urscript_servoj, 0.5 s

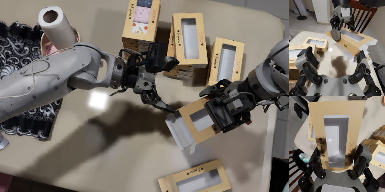R joints 42 -73 -71 -81 -62 -48 -53, 390 -135 208, -37 43 -82, 77 64 0, 108. L joints 25 -50 -13 -87 26 -39 -3, 428 -29 237, 6 -97 -23, -99 -9 13, 120. Camera 227 14 884, 24 5 -97, 22 -98 0
servoj([0.7309, -1.2789, -1.2322, -1.4108, -1.0849, -0.8324, -0.9308]) # right
rq_move(27) # right
servoj([0.4372, -0.8728, -0.2329, -1.5200, 0.4480, -0.6880, -0.0587]) # left
rq_move(2) # left

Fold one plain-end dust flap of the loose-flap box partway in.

servoj([0.7310, -1.2792, -1.2325, -1.4125, -1.0844, -0.8320, -0.9303]) # right
rq_move(37) # right
servoj([0.4460, -0.8833, -0.2259, -1.5419, 0.4491, -0.6542, -0.0695]) # left
rq_move(1) # left
